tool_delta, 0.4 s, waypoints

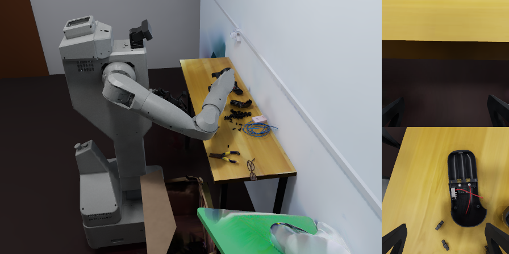R 157 985 1782, -21 85 48, 92 2 38, 84. L -30 1145 1858, 77 62 12, 16 0 -99, 89. Camera 1090, 0 56 83, 100 0 0

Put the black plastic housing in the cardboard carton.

R534530532502487493501
